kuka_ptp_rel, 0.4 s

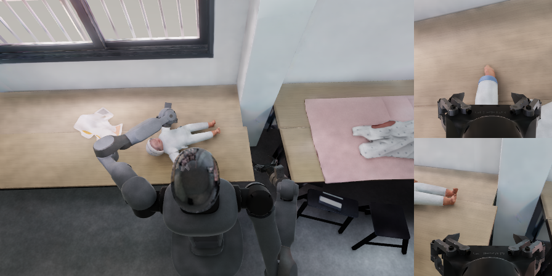R joints -120 73 70 135 20 -32 -38, 305 -334 180, 79 23 -57, 27 -96 -1, 102. L joints -2 -45 57 -88 -121 37 -65, 622 244 115, 47 18 -86, -2 -97 -22, 92. Camera -182 -37 1406, 46 1 -89, -2 -100 -2

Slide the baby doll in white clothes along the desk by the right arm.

L: PTP_REL {A1 -1.03, A2 -3.64, A3 7.03, A4 8.36, A5 3.61, A6 -2.83, A7 8.49}
L: GRIP(85.1)
